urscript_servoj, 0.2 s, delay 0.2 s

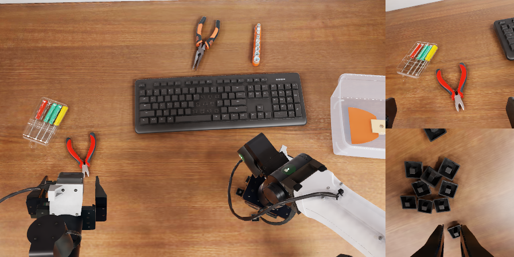R joints 34 79 41 -48 0 60, 180 -131 52, 4 3 -100, -46 -89 -5, 15. L joints -1 1 9 -32 -5 9, 214 263 134, 90 9 -43, 1 -98 -18, 94. Camera 27 35 897, 36 -2 -93, -3 -100 1
servoj([0.5876, 1.3825, 0.7121, -0.8461, 0.0029, 1.0545]) # right
rq_move(214) # right
servoj([-0.0094, 0.0152, 0.1554, -0.5542, -0.0895, 0.1634]) # left
rq_move(0) # left

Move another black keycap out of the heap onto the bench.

servoj([0.5258, 1.4418, 0.7439, -0.8057, 0.0015, 1.2660]) # right
